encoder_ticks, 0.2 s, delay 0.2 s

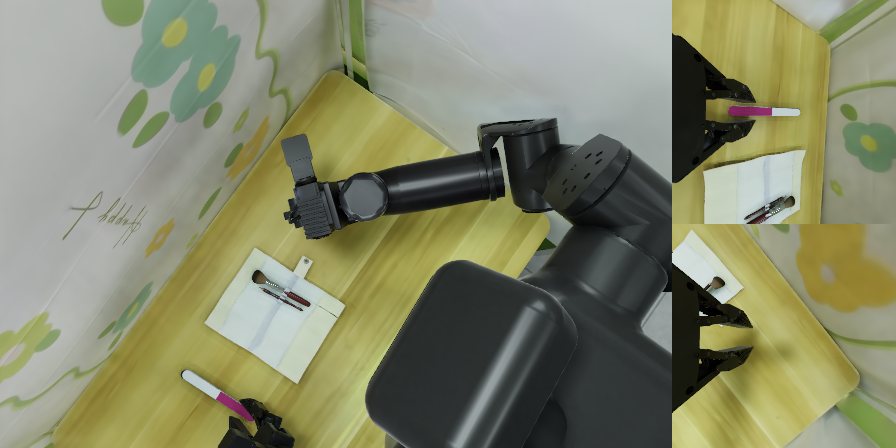R joints -13 -20 49 -88 -101 5 -76, 323 -93 89, 8 -6 -99, -61 -79 0, 35. L joints 39 30 -12 -94 35 5 16, 193 324 37, 59 5 -81, 8 -100 -1, 33. Camera 207 1 1316, 5 -8 -100, -80 -60 1
1898,1818,2610,1043,895,2109,1180,35,2489,2388,1912,981,2442,2103,2231,33

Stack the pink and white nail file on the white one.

1898,1818,2610,1043,895,2109,1180,36,2508,2400,1921,945,2451,2116,2243,35
